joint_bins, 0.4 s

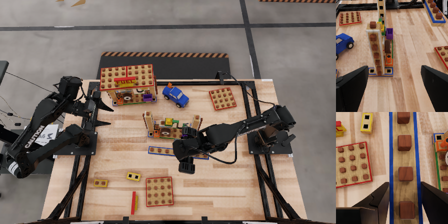R joints 18 103 95 -54 12 21, -98 -29 212, 5 49 -87, 99 -11 0, 31. L joints 57 33 43 -59 51 42, 48 269 256, -7 -87 -49, -100 8 -1, 55. Camera -296 6 1050, 42 1 -91, 0 -100 -1

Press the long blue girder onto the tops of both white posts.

128 132 153 109 126 126 56 128 128 128 128 128 128 178
